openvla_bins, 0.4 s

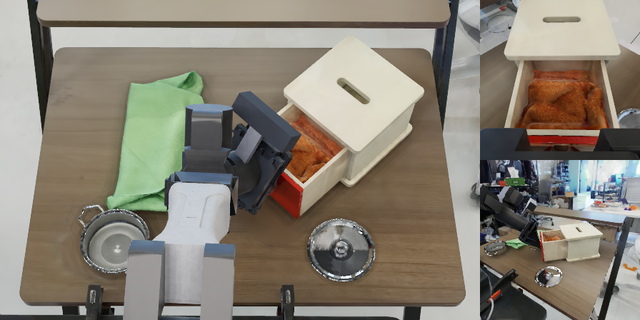R 33 34 1131, 55 -16 82, 70 62 -35, 20. Camera 1056, 0 -50 -87

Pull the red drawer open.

128 128 129 128 128 128 0
